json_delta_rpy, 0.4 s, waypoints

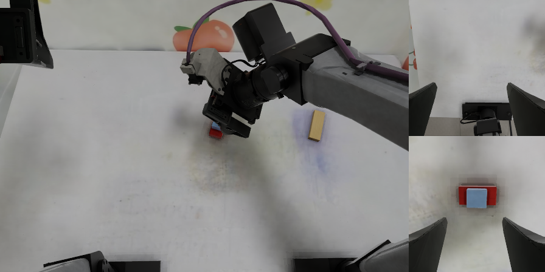R 313 -11 75, 14 51 -85, 95 -30 -3, 69. L 276 277 326, 50 1 -86, -1 -100 -1, 87. Camera 59 48 614, 36 -1 -93, -1 -100 1

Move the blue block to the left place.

{"right": {"position": {"x": 5.7, "y": 14.6, "z": -8.3}, "rotation": {"roll": -1.2, "pitch": -0.2, "yaw": -1.1}}, "left": {"rotation": {"roll": 0.0, "pitch": -0.1, "yaw": 0.0}}}
